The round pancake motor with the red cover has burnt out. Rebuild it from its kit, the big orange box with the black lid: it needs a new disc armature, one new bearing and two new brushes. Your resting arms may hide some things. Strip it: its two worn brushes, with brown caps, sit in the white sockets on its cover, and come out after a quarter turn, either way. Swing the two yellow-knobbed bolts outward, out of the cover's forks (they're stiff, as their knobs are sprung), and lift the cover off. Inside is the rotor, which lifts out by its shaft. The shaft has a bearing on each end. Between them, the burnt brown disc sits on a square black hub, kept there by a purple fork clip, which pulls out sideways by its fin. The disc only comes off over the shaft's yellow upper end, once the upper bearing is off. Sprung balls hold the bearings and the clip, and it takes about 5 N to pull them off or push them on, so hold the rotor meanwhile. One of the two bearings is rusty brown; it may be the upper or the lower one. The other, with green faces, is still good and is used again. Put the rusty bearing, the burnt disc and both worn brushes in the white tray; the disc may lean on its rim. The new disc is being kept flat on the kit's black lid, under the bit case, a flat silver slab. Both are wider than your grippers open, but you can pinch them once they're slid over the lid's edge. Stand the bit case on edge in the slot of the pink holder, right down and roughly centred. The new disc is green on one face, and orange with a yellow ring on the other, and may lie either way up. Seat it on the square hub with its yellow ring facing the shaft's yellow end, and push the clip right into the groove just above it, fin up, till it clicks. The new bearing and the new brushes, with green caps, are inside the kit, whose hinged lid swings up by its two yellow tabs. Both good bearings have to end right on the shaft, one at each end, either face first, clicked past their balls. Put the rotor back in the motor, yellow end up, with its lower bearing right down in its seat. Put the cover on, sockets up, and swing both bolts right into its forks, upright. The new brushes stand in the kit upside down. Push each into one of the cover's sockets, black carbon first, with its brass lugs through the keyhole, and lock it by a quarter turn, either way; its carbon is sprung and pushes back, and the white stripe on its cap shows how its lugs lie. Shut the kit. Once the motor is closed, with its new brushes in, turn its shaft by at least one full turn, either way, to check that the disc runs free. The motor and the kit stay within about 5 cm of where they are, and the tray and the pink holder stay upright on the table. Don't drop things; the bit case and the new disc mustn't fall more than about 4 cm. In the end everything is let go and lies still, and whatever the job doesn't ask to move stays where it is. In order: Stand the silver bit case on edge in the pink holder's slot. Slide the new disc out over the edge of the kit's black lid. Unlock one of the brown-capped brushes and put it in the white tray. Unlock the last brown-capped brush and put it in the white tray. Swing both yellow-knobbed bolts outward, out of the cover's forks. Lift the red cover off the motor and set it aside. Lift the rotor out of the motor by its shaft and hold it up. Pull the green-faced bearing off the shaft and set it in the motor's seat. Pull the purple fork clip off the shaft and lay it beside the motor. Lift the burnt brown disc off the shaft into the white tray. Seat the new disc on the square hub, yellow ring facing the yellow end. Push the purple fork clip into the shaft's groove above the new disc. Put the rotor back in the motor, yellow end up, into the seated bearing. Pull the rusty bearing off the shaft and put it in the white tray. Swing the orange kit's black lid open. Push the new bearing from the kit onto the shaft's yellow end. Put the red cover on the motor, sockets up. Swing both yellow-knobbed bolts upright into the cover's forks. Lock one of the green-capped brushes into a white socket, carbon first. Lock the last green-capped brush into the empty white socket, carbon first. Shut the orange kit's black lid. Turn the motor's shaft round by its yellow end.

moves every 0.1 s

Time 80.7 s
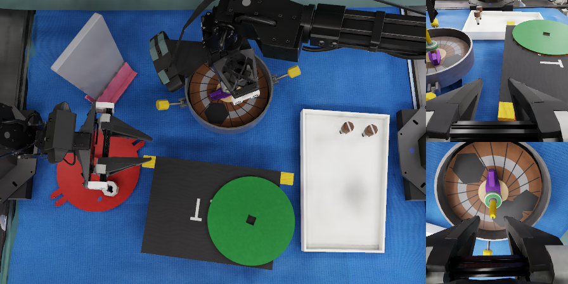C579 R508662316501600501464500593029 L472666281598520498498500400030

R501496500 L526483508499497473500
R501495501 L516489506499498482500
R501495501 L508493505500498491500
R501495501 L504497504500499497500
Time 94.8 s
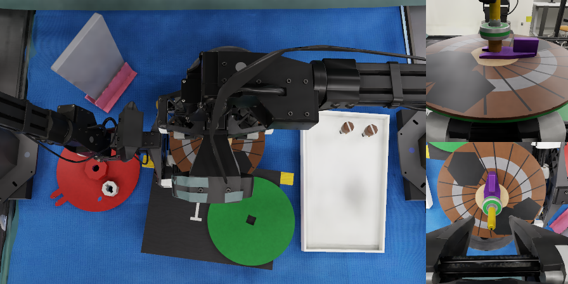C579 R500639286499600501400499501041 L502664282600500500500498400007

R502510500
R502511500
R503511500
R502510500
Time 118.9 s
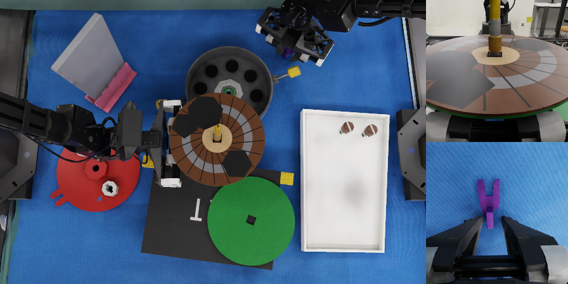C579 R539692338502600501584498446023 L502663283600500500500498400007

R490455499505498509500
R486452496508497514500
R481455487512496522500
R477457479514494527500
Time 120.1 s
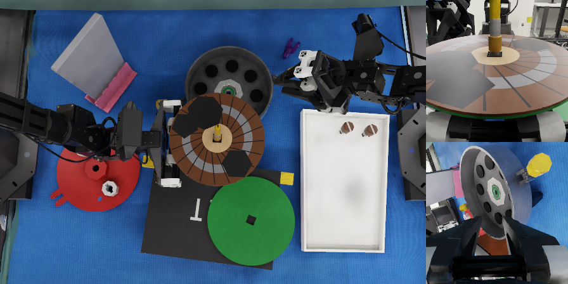C579 R531666308421557524553582479026 L502663283600500500500498400007

R504489463506490525500
R505489463506489524500
R506488463505488523500
R507485463504488523500
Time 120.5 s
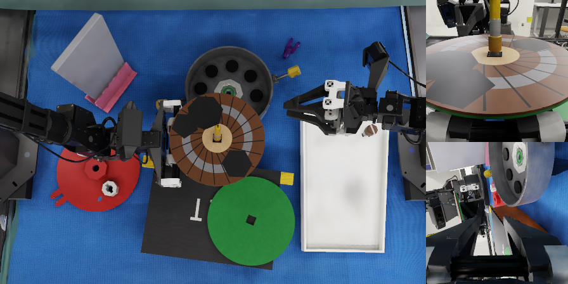C579 R534661295406529516528596491027 L502663283600500500500498400007

R510484464504488522500
R511483464504488522500
R504485471503490518500
R496486476503492515500
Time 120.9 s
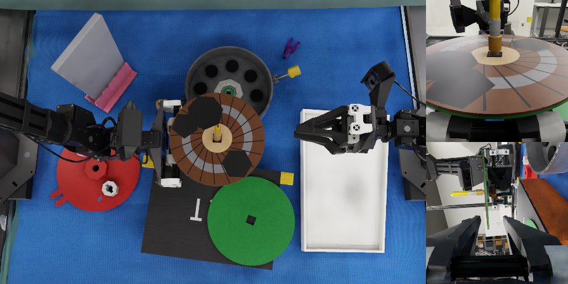C579 R536656284400504503504600497027 L502663283600500500500498400007

R483492486503496509500
R472497493502498504500
R477499498
R488500500
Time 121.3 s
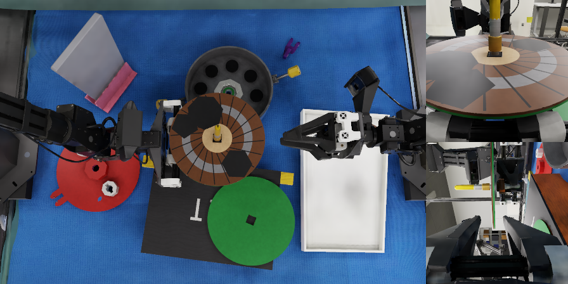C579 R530654282400499500499600498027 L502663283600500500500498400007

R495501500
R497500500
R497500500
R497501500
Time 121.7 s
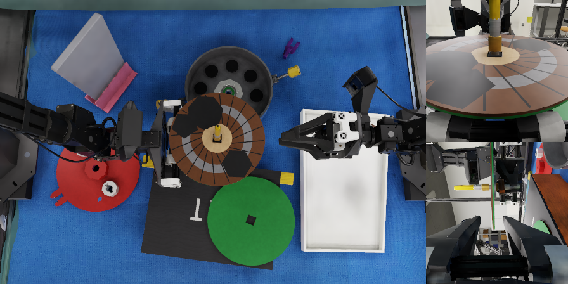C579 R529655282400499500499600499027 L502663283600500500500498400007

R498500500
hold
hold
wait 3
R493500499
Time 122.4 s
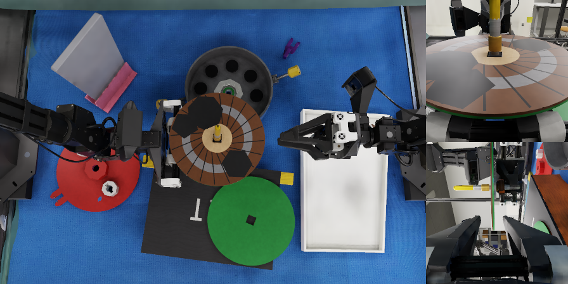C579 R529654282400498500498600499027 L502663283600500500500498400007

R485500500
R481500500
R483501500
R487501499
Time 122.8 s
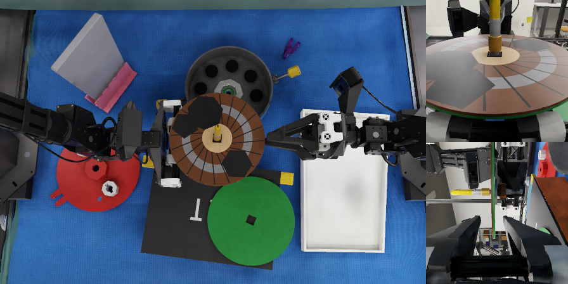C579 R523654282400498500498600499027 L502663283600500500500498400007

R492500500
R493501499
R492501500
R492501500
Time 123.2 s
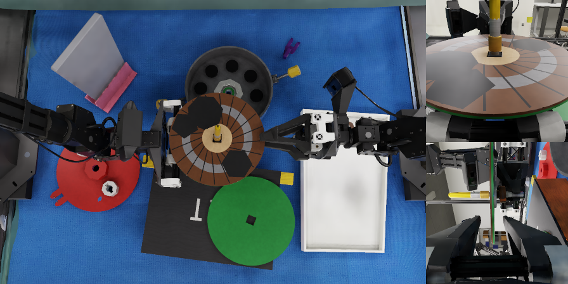C579 R520654281400498500498600499027 L502663283600500500500498400007

R492501500
R491501499
R494500499
R497500500
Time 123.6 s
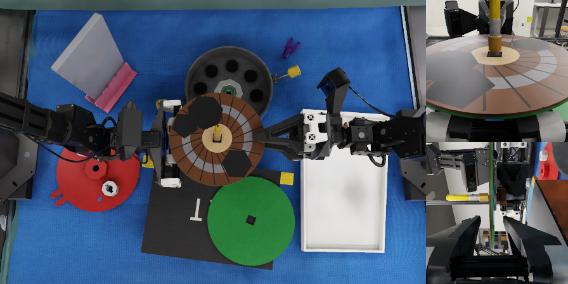C579 R518654281400498500498600499027 L502663283600500500500498400007

hold
hold
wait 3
R500500500499500500472
R500500501499500500473
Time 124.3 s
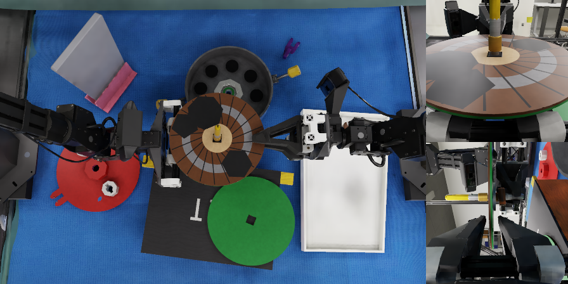C579 R518655281400499500499600499009 L502663283600500500500498400007

R500499501499500500485
hold
hold
hold
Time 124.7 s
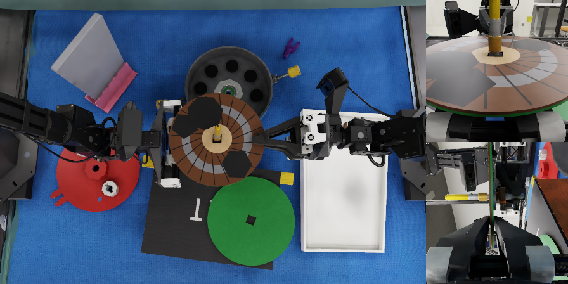C579 R518655281400499500499600499004 L502663283600500500500498400007

R500496500
R500493500500500502497
R500490501
R500488501
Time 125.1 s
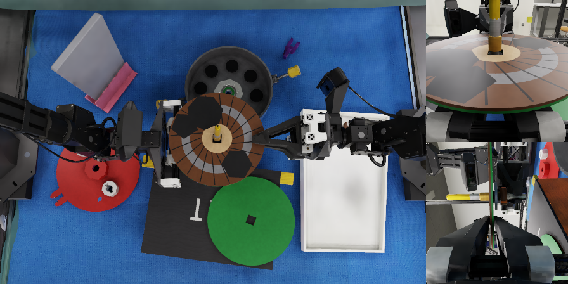C579 R518654281400499500499600499004 L502663282600500500500498400007

R501487500
R500487501
R500488501500500500497
R500491501
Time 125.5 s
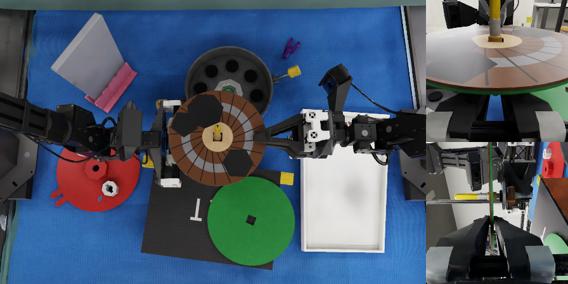C579 R518651281400499500499600499004 L502663282600500500500498400007

R500493501
R499494501
R499494501
R499495501
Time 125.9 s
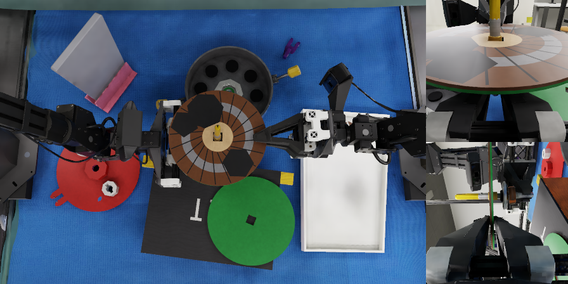C579 R518650281400500499500600499004 L502663282600500500500498400007

R499494501
R500496501
R500497500
hold
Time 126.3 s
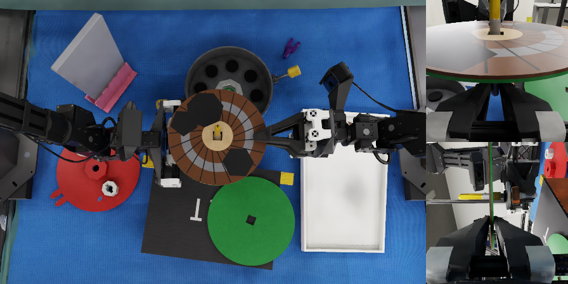C579 R518649281400499500499600499004 L502663282600500500500498400007

hold
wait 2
R500492500
R500485500
R500479500
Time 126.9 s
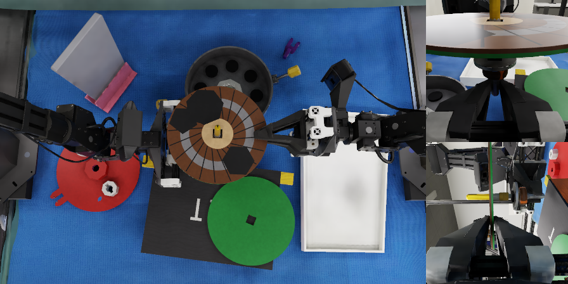C579 R518646281400498500498600499004 L502663282600500500500498400007

R500479500
R500480500
R500479500
R500478500
